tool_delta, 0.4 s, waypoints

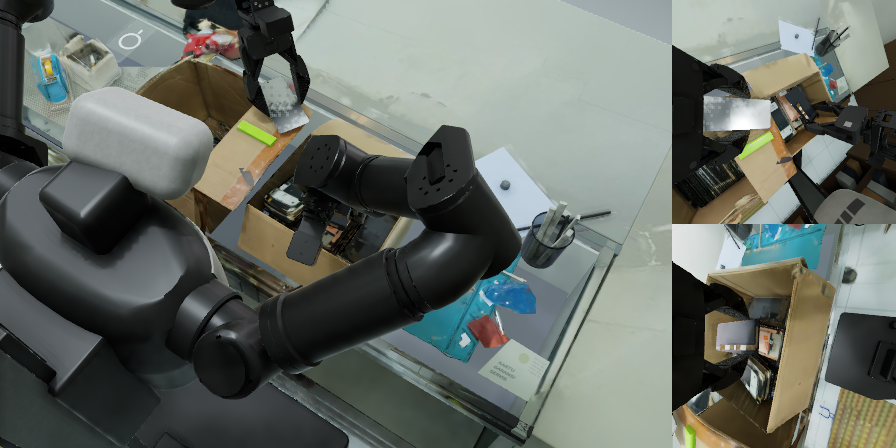R -3 1057 642, 5 93 36, -93 -9 35, 64. L -101 970 820, 21 88 -42, -89 0 -46, 62. Camera 1216, 0 87 50, 100 0 0

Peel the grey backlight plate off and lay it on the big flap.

R510499520500500500488 L497501505500500500493
